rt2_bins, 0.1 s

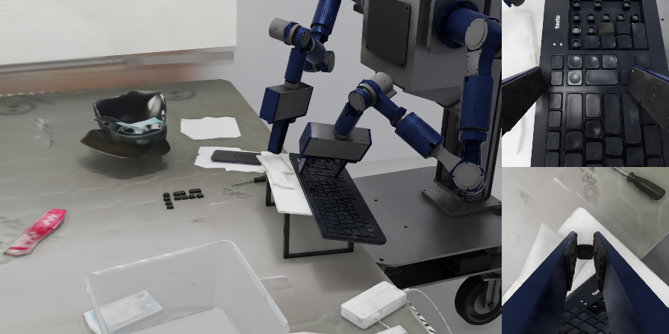R 404 6 174, 20 -6 -98, -85 -51 -14, 15. L 338 144 158, 1 -59 -81, -96 21 -17, 86. Camera 1057 1640 914, -31 -86 -41, -94 34 0

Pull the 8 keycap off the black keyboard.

0 128 127 128 129 129 124 255 128 128 128 128 128 128 0
